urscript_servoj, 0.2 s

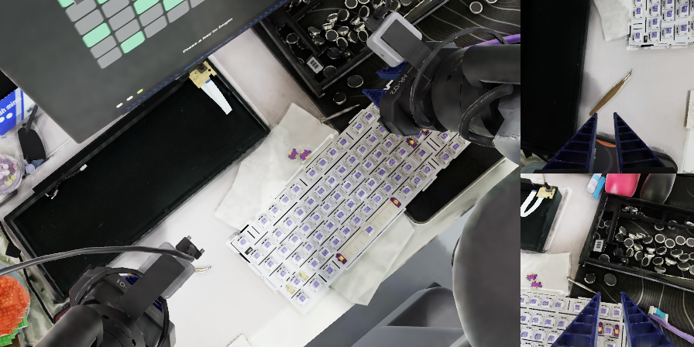R joints 16 -23 14 -134 -12 67 -83, 302 -203 44, 59 15 -79, 24 -97 0, 28. L joints -7 60 -30 -128 49 61 123, 276 170 52, 24 -39 -89, -97 -16 -19, 23. Camera 165 91 861, 16 -13 -98, -62 -78 0
servoj([0.2753, -0.4045, 0.2434, -2.3339, -0.2060, 1.1705, -1.4462]) # right
rq_move(185) # right
servoj([-0.1268, 1.0457, -0.5262, -2.2397, 0.8476, 1.0565, 2.1510]) # left
rq_move(198) # left

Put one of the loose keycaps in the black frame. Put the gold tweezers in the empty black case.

servoj([0.2742, -0.4052, 0.2434, -2.3330, -0.2068, 1.1710, -1.4455]) # right
rq_move(186) # right
servoj([-0.2703, 1.0372, -0.5932, -2.1845, 0.9230, 1.1530, 2.2660]) # left
rq_move(199) # left
